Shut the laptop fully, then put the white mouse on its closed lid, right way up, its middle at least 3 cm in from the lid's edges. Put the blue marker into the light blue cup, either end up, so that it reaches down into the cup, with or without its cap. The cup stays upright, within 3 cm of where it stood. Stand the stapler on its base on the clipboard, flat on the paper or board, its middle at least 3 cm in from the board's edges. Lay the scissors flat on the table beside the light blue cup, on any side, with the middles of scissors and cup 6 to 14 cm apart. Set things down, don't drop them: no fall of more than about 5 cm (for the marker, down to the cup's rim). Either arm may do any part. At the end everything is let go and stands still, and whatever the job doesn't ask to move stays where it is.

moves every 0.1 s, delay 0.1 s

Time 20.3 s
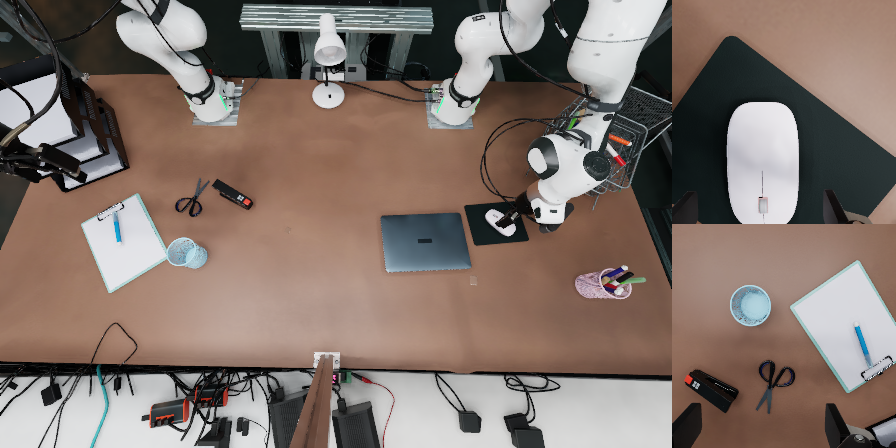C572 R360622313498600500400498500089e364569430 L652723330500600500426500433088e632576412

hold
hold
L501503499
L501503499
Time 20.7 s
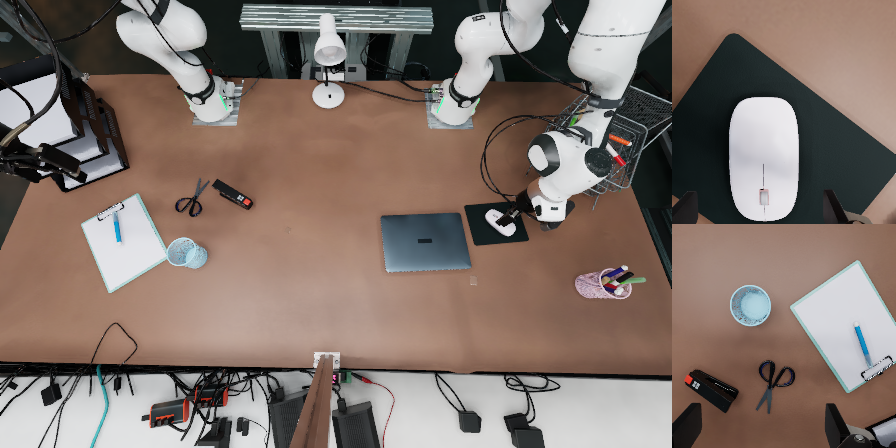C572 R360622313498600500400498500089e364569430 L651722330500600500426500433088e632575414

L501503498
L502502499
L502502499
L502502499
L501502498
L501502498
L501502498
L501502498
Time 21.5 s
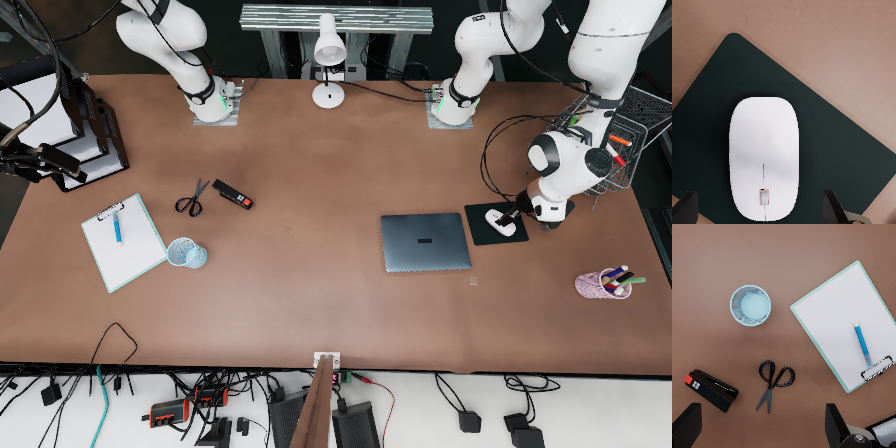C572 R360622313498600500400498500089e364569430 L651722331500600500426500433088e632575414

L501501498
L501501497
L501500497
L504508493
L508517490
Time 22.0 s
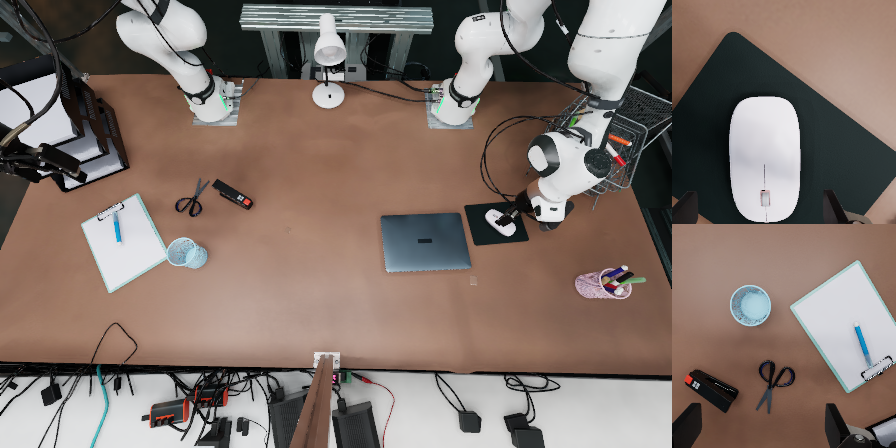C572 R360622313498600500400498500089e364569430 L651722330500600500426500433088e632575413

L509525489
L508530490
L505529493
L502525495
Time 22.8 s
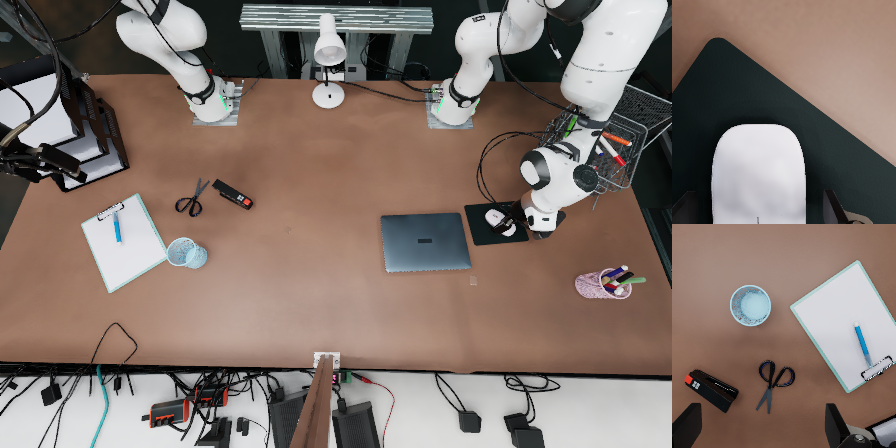C572 R360622313498600500400498500089e364569430 L654734327500600500426500433088e634582403

L500497499
L500498500
L500499501500500500460
L499499501500500500460
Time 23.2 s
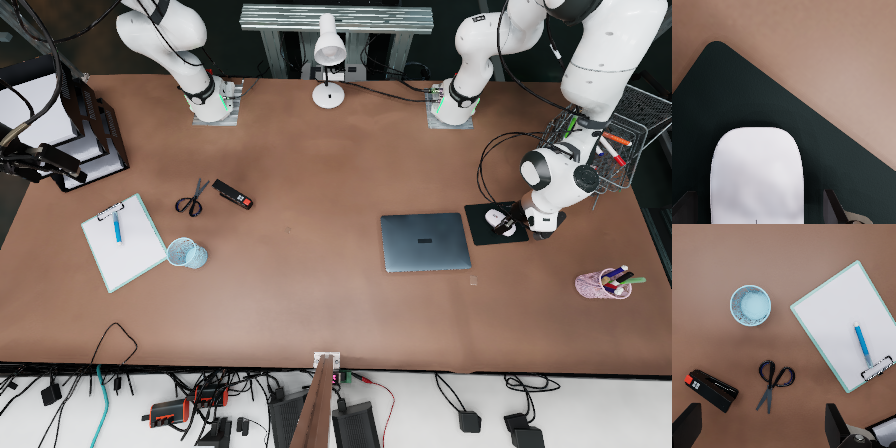C572 R360622313498600500400498500089e364569430 L654734327500600500426500433088e634582403

L499499501500500500460
L499499501500500500460
L499499501500500500460
L499499501500500500460
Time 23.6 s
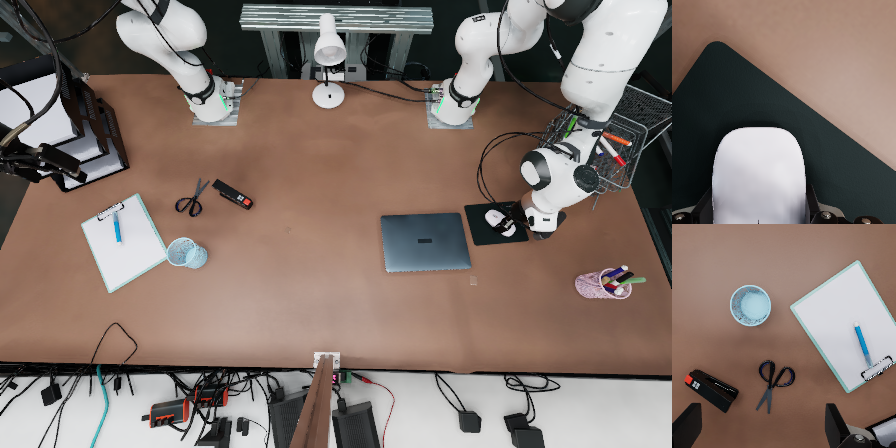C572 R360622313498600500400498500089e364569430 L654734327500600500426500433062e634582403

L497487501500500500460
L495475500
L478465496
L460459494
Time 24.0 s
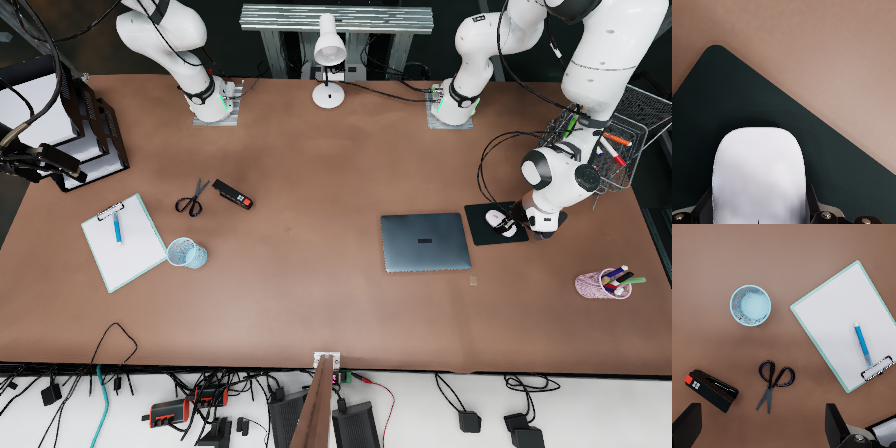C572 R360622313498600500400498500089e364569430 L654732326500600499426499433062e633581404

L439461490
L425467488
L420477487502498498490
L421484485502498497490
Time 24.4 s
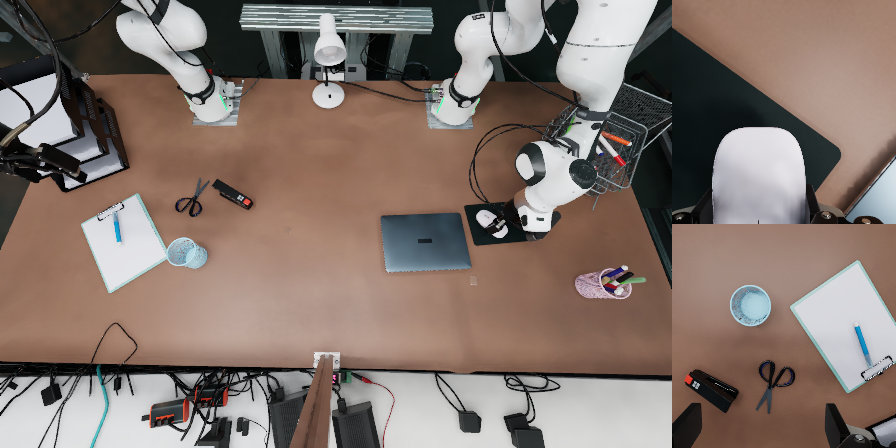C572 R360622313498600500400498500089e364569430 L635722322497600498425497434062e628577409

L424491483502498496490
L427495481502499496490
L428502479502499496490
L429508477502499496490
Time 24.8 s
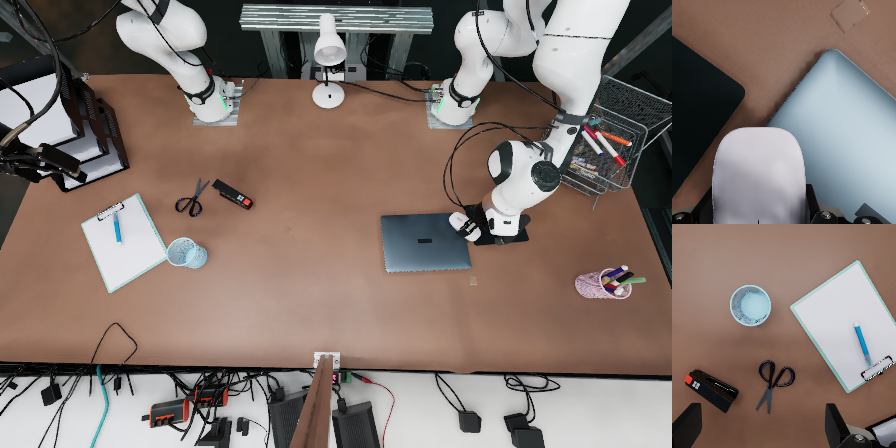C572 R360622313498600500400498500089e364569430 L609718317496600498425496434062e620577410

L433518477502498496490
L436525476502498495490
L455531480502498495490
L472534484502498495490
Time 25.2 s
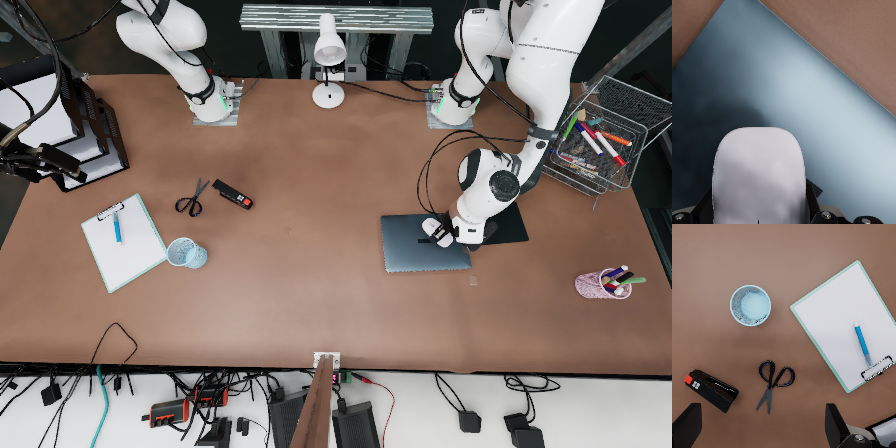C572 R360622313498600500400498500089e364569430 L586720313496600498425496434062e613582405

L491529488501498495490
L502523490501498495490
L506516492500498495490
L506512492499498496490
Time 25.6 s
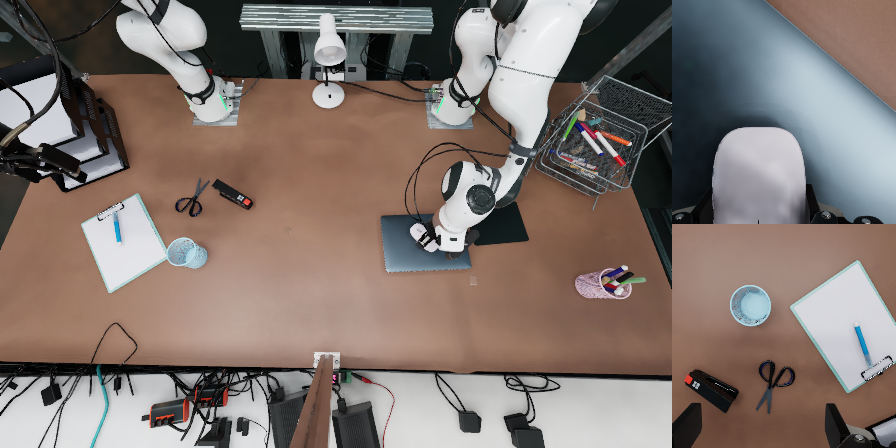C572 R360622313498600500400498500089e364569430 L580729311496600501425498434062e609588399

L507508493499498496490
L507506493499499496490
L507505493499499496490
L507505493499499496490
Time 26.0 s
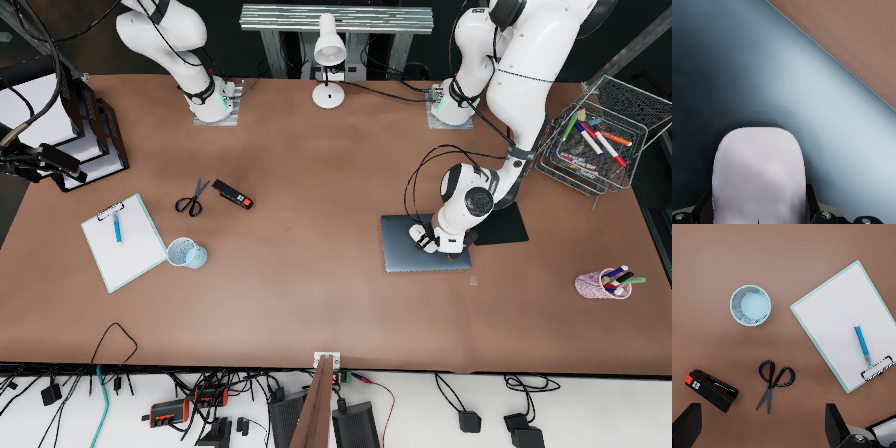C572 R360622313498600500400498500089e364569430 L580730311496600501425498434062e609589398

L507505493499499496490
L507505493499499496490
L506505494499498496490
L505504496499499497490
L504504497
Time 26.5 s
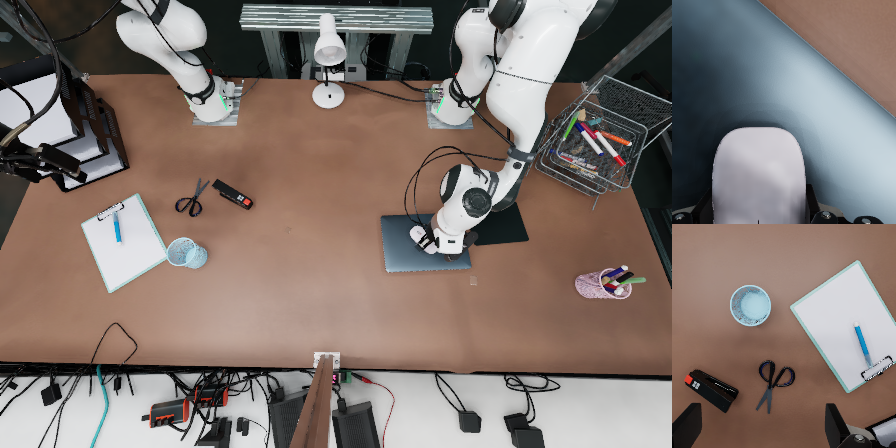C572 R360622313498600500400498500089e364569430 L580730310499600500426499433062e608590398

L504503498
L502500498
L500497498
L500496498500500499519
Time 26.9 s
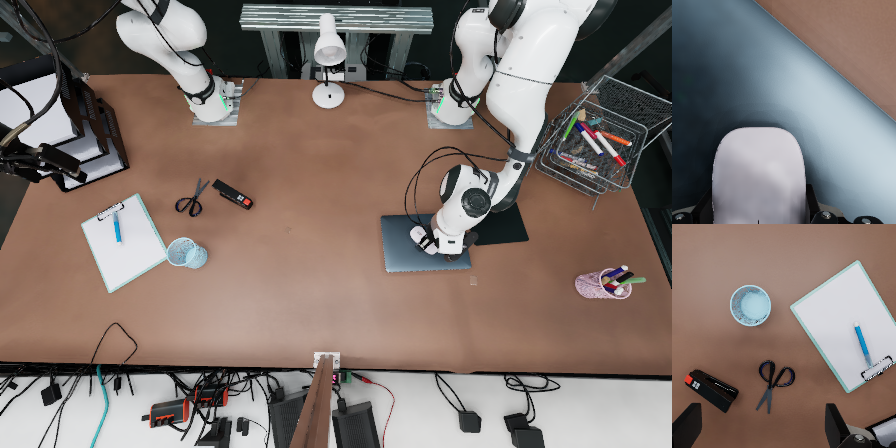C572 R360622313498600500400498500089e364569430 L581730309499600500426499433062e608590397

L499496499500500499519
L498482501500500500519
L498469502501500500513
L498446504
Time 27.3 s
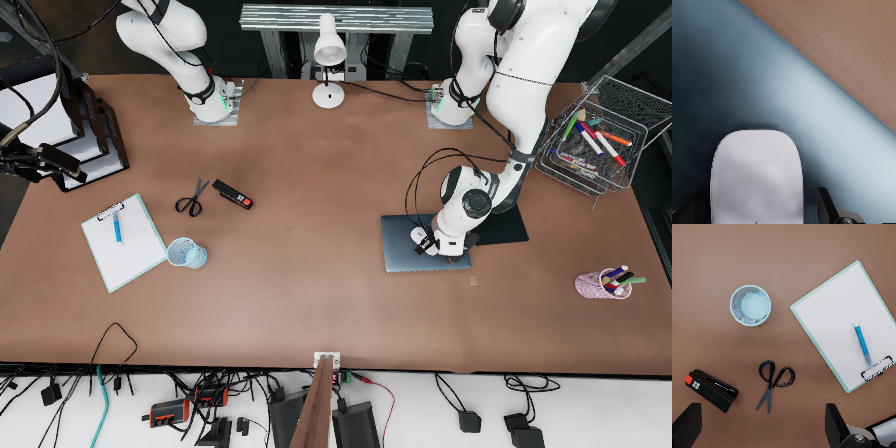C572 R360622313498600500400498500089e364569430 L581730307500600499426499433081e609590398

L499426508
L499426510
L500433513
L500457514
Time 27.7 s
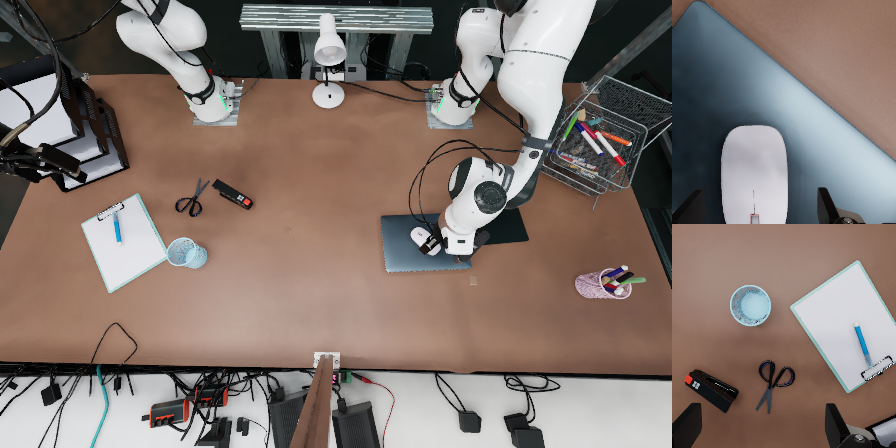C572 R360622313498600500400498500089e364569430 L580714305499600499426499433081e610585402

L500478515
L500492515
L500497515
L499497514
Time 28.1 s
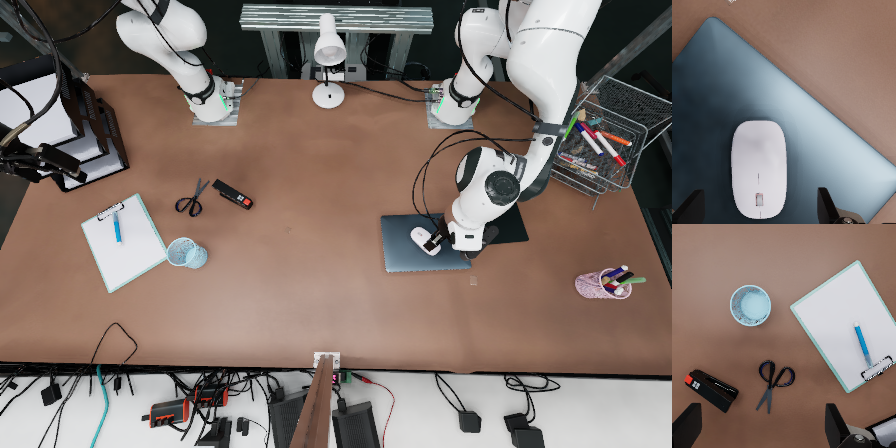C572 R360622313498600500400498500089e364569430 L581706305499600498426498433081e611581406

L499497514
L499496512
L500495510
L501494507
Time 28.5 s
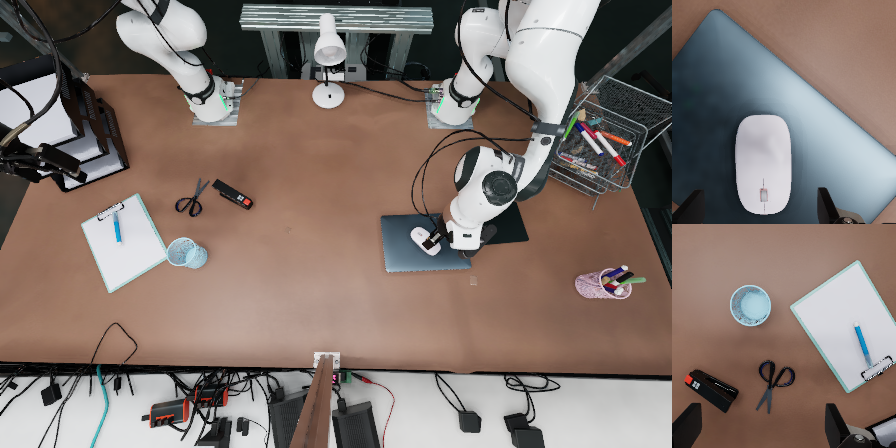C572 R360622313498600500400498500089e364569430 L580707307500600500426500433081e611581407

L501495505
L501496502
hold
hold
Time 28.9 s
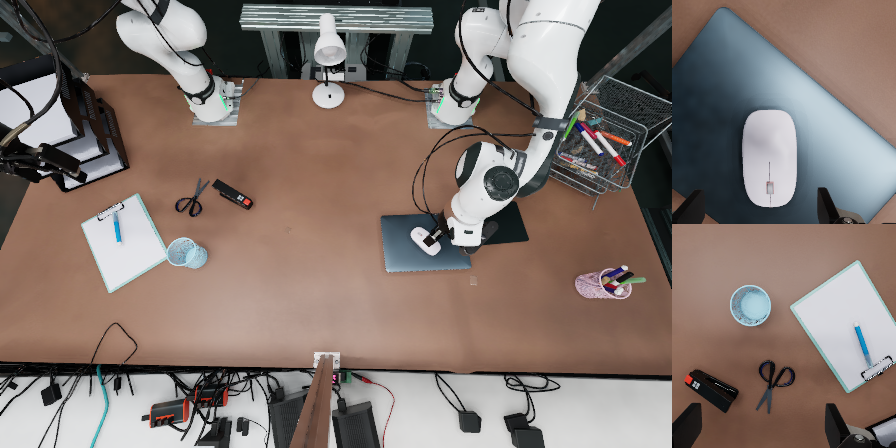C572 R360622313498600500400498500089e364569430 L581705309500600500426500433081e612580408

L499502499
L499502499
L499502499
L498502498
L498502498
L498502498
L499502498
L499502498
L499502498
L499502498
L499501498
L499501498
L499500497
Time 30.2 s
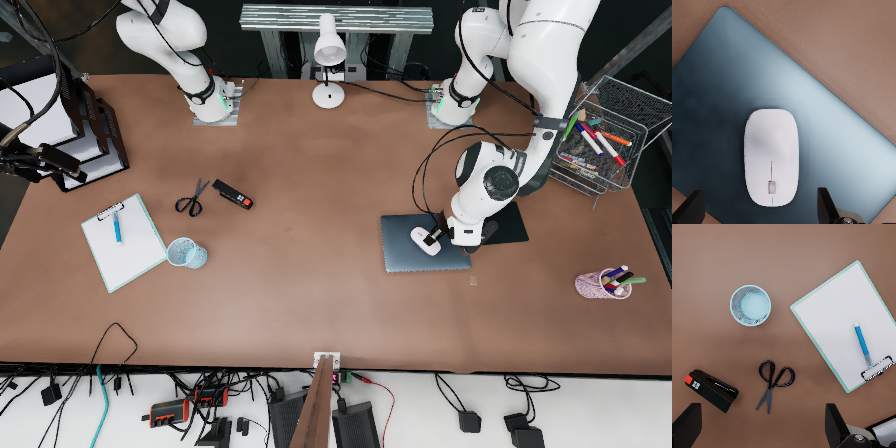C572 R360622313498600500400498500089e364569430 L581706310500600501426500433081e612580408

L498500497
L498499497
R500512506500501500500 L498499497
R501523511500503500500 L499500497
R501544522500505500490 L499500498
R502560532499507500490
R503569543499508500483
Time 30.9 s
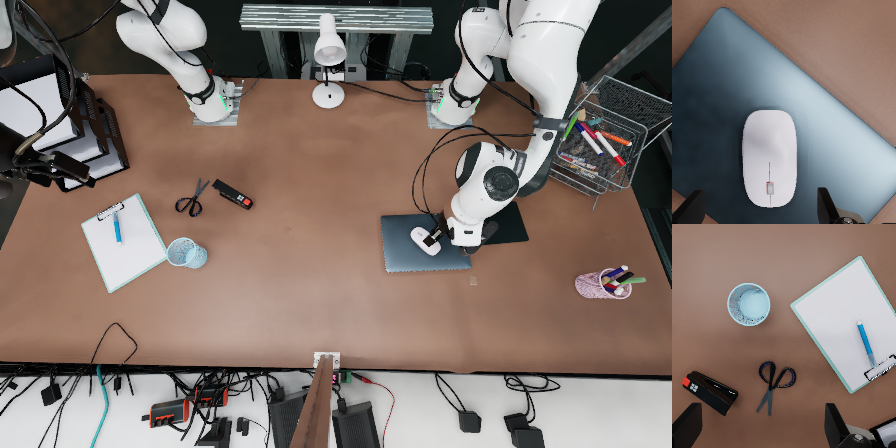C572 R360630314498600501400498502084e364569432 L581705309500600500426500433081e612580408

R503573550498509500493
R504573553498509500486
R504572554498509500493
R503571552498509501487
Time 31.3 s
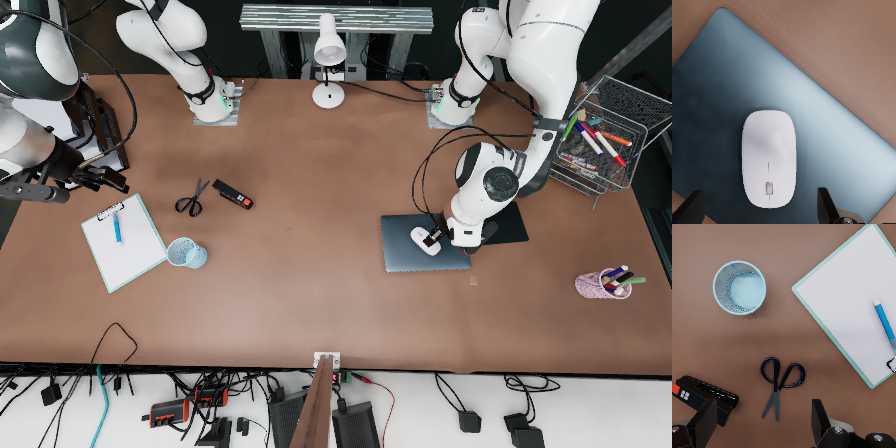C572 R360652323499600502401499511069e363566440 L581706309500600500426500433081e612580408

R503571550498509501493
R503570547498509501487
R502570546497509501493
R502569544497509501489
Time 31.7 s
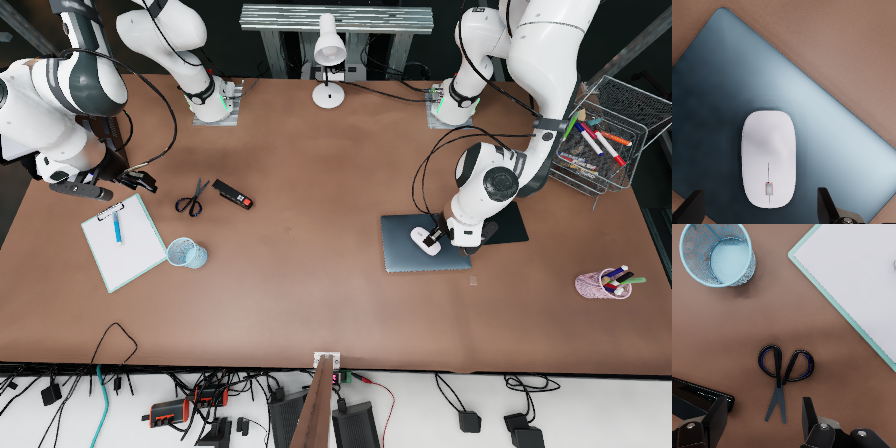C572 R361676335500600502402500519055e362565445 L581706309500600500426500433081e612580408

R501569543497509501500
R501569542498509501500
R501570539498509501500
R500571534499509501500
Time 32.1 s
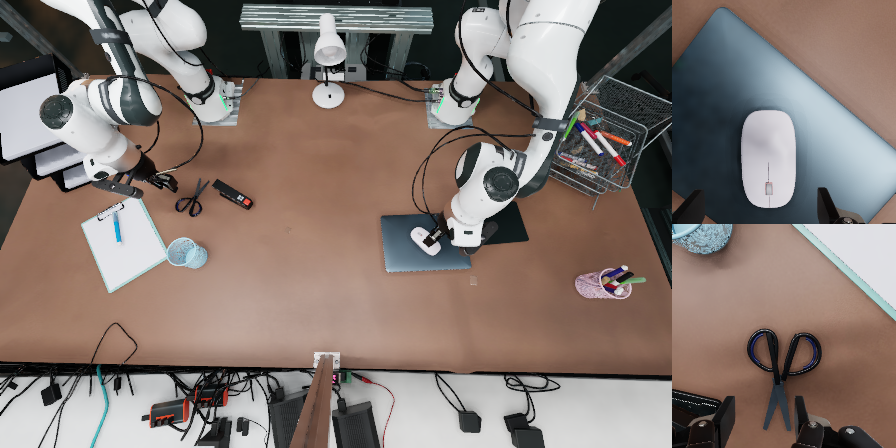C572 R362698347500600501404500527048e362565445 L581706309500600500426500433081e612580408

R500573530499509501500
R500562522500508500500
R501550514500507500500
R501530506500505499500
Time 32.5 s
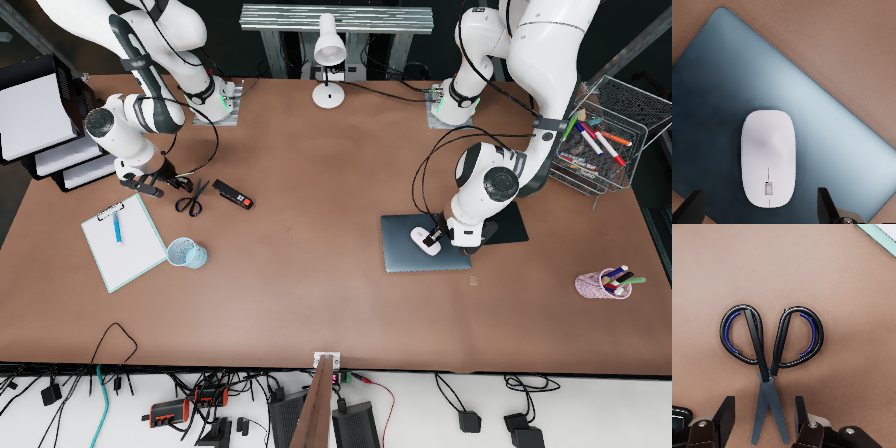C572 R362718356499600500406499533048e363567437 L581706309500600500426500433081e612580408

R502514501499504499500
R503504499499503499500
R503499499498503499500
R503498499
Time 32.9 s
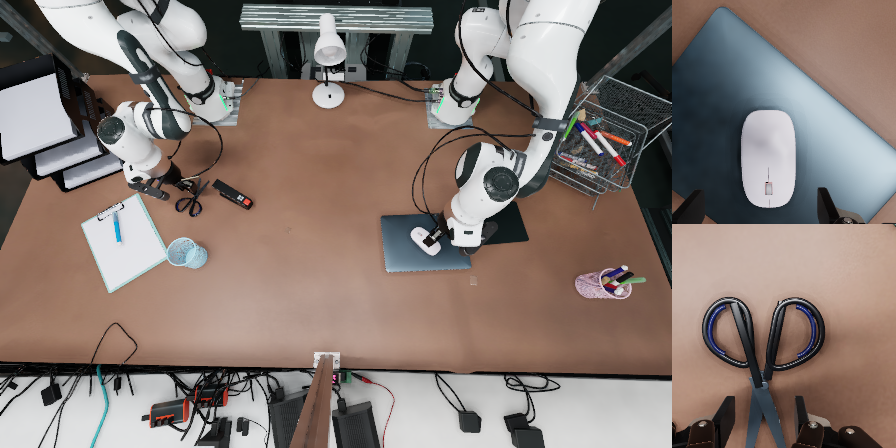C572 R361724357499600501406499535048e364569431 L581706309500600500426500433081e612580408

R503498499
R502498500
R501499502
R500499502
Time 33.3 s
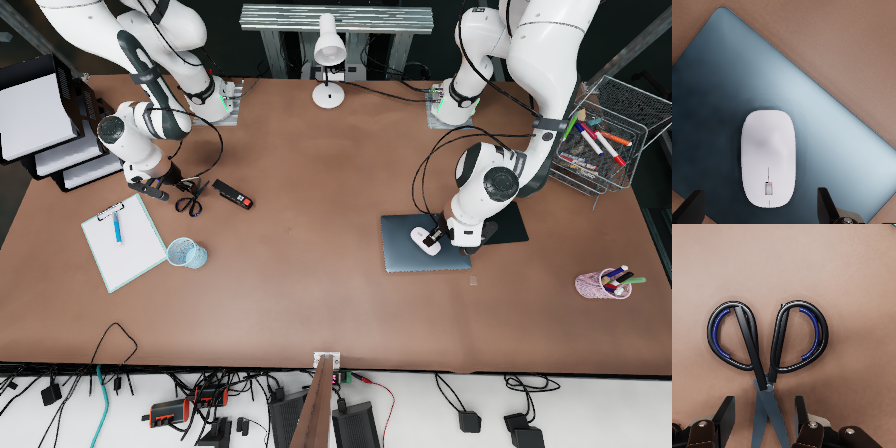C572 R362723356500600500407500537048e364569431 L581706309500600500426500433081e612580408

R500499503
R500499503
R500498502
R501498501
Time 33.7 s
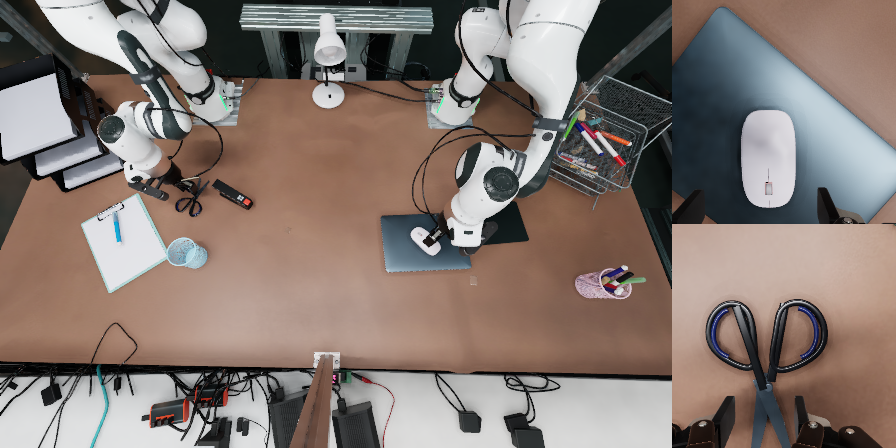C572 R362724357500600500407500538048e364569431 L581706309500600500426500433081e612580408

R501497501
R501497501
R500498501
hold
hold
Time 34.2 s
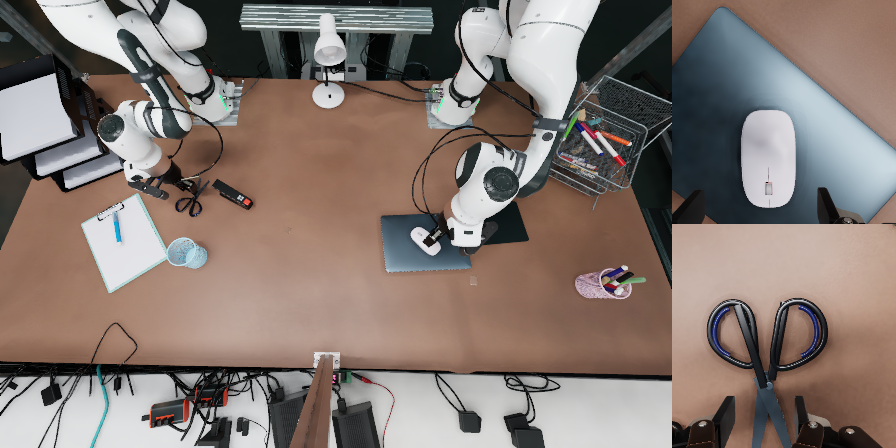C572 R362723357500600499407500538048e364569432 L581706309500600500426500433081e612580408

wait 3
R499511500
R499521501
R499527501
R499531500
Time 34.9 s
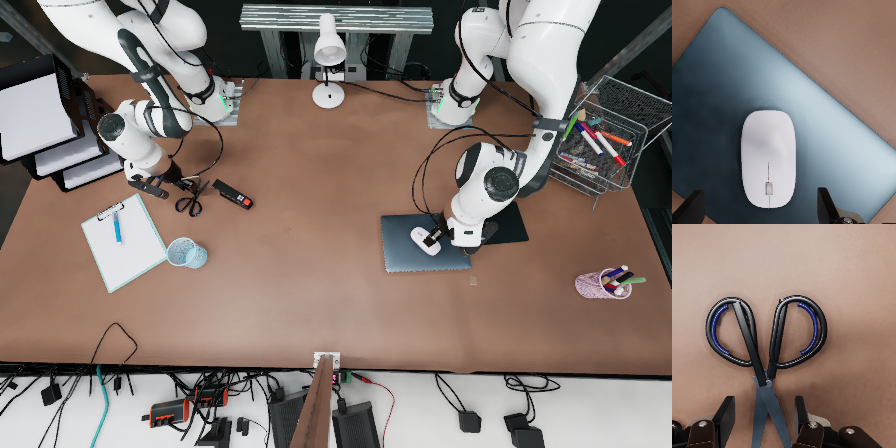C572 R362724358500600499408501539048e364569432 L581706309500600500426500433081e612580408

R499528498
R498523496502498501500
R498518495502497501500
R498515493
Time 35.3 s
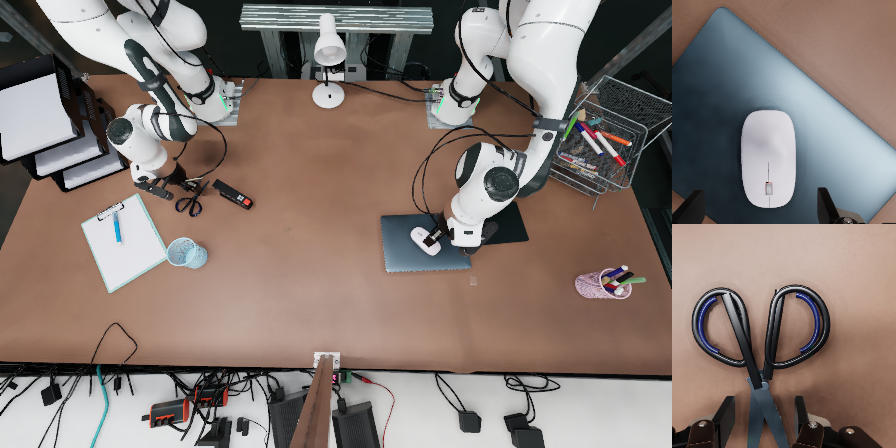C572 R362729359500600500408500539048e365571427 L581706309500600500426500433081e612580408

R498513491
R499514490
R499515490
R499516490
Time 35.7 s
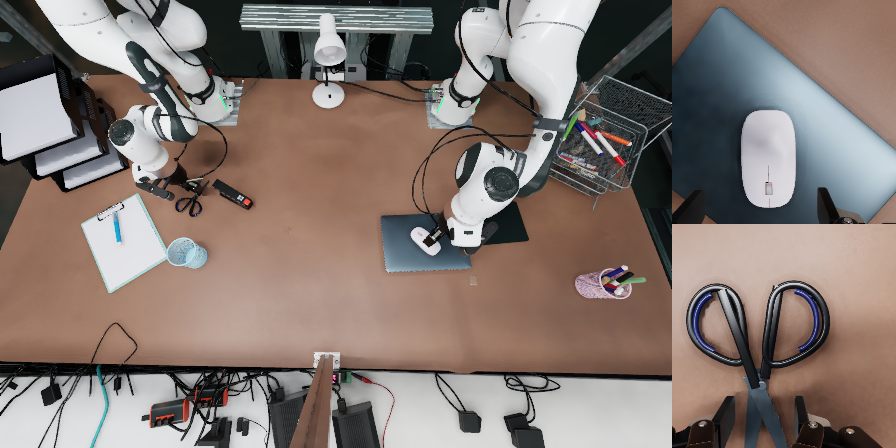C572 R362730360500600500408500539048e365571426 L581706309500600500426500433081e612580408

R498516491
R498516491
R498514490
R498512490
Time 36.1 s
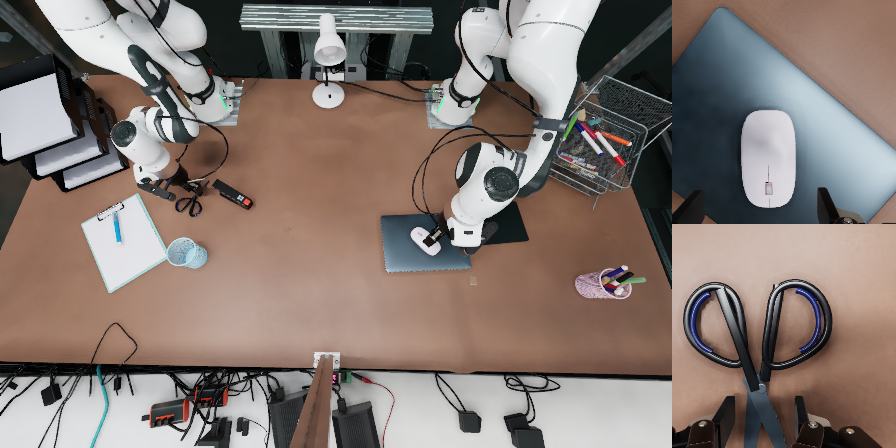C572 R363732360500600500408500539048e365572425 L581706309500600500426500433081e612580408

R498511490
R498511490
R498511491
R498510492
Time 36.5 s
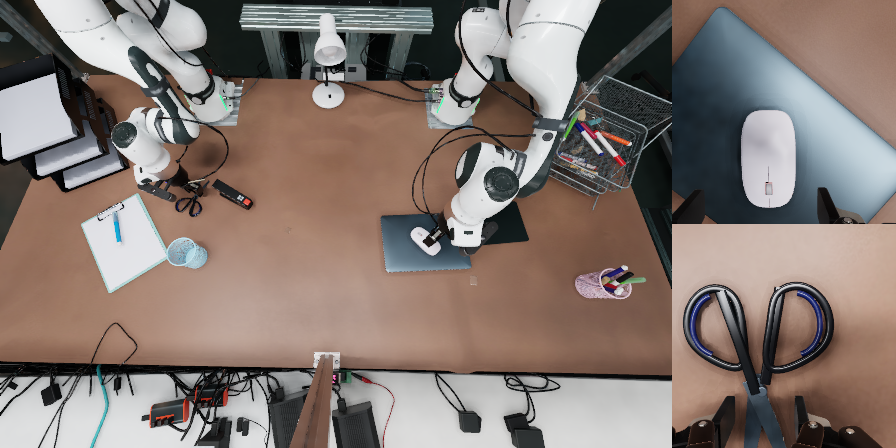C572 R362732359500600500408500538048e365572424 L581706309500600500426500433081e612580408

R499509495
R500505497
R500504501
R500504503
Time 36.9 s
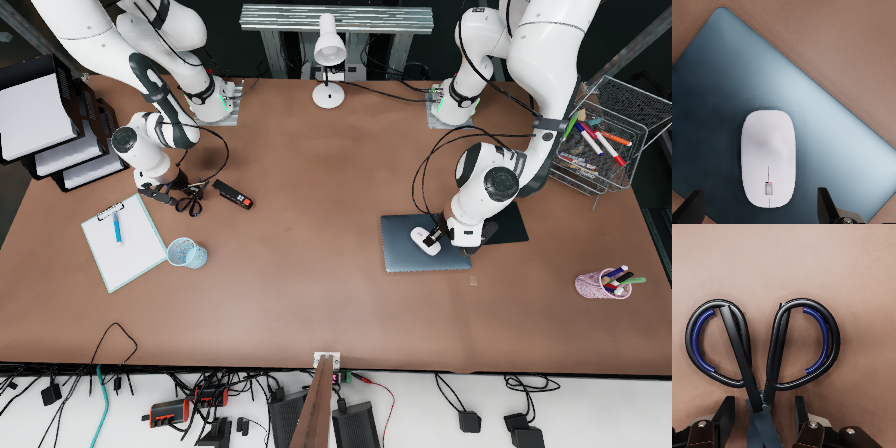C572 R362734357500600500407500537048e365573421 L581706309500600500426500433081e612580408

R500504504
R500504504
R500500503
R500497502
R500496502501501500460
R500496502501501500460
R500496503501501500460
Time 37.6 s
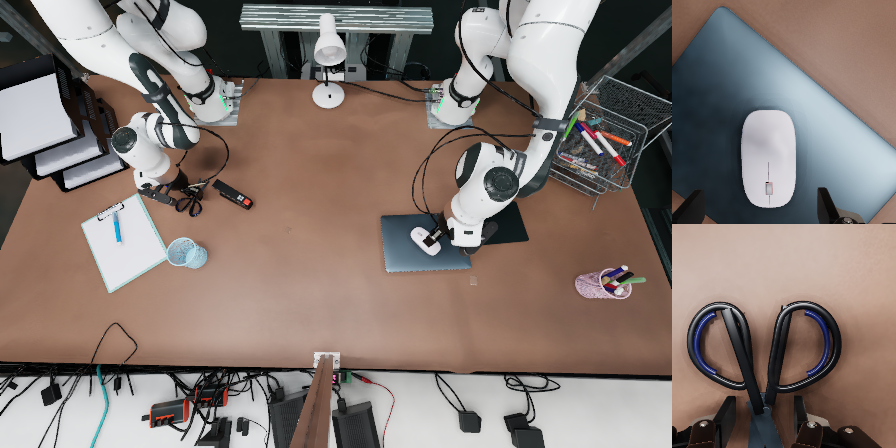C572 R362734356500600499407500537038e365574421 L581706309500600500426500433081e612580408

R500500500500500500500
R500500500500500500510
R500500500500500500511
R500500500500500500511
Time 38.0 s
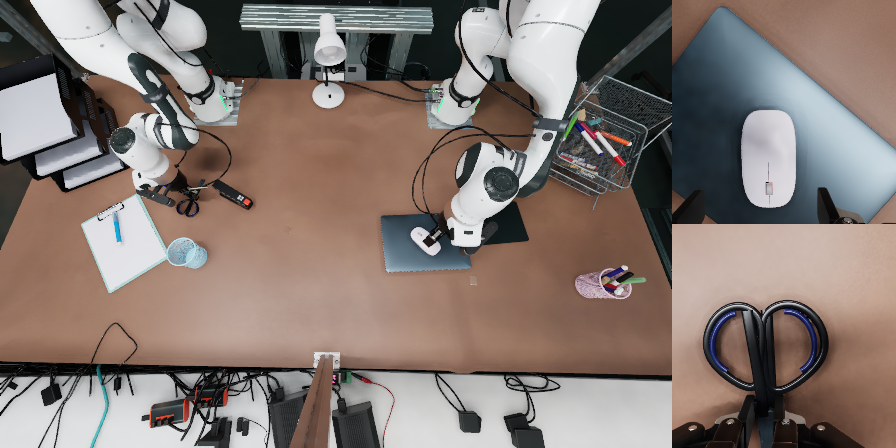C572 R362733355500600499407500537023e365574421 L581706309500600500426500433081e612580408

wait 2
R500499502
R500499502
R501499504
R501498506501500500500
R501498506501500500472
